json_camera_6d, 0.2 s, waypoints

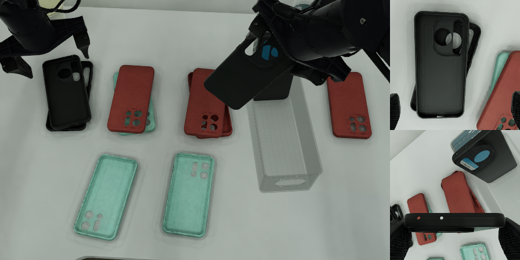R 118 -119 587, -26 -3 96, 78 58 23, 79. L -248 -125 726, 5 32 94, 93 -35 7, 98. Camera 691, 0 -50 -86
{"right": {"position": [0.118, -0.119, 0.587], "rotation": [0.563, -0.816, 0.132, 0.783, 0.578, 0.231], "gripper": 0.079}, "left": {"position": [-0.248, -0.125, 0.726], "rotation": [-0.352, -0.879, 0.321, 0.935, -0.349, 0.067], "gripper": 0.098}}

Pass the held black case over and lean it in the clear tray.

{"right": {"position": [0.140, -0.140, 0.596], "rotation": [0.284, -0.958, 0.035, 0.946, 0.286, 0.151], "gripper": 0.068}, "left": {"position": [-0.266, -0.122, 0.738], "rotation": [-0.285, -0.887, 0.363, 0.958, -0.270, 0.092], "gripper": 0.100}}
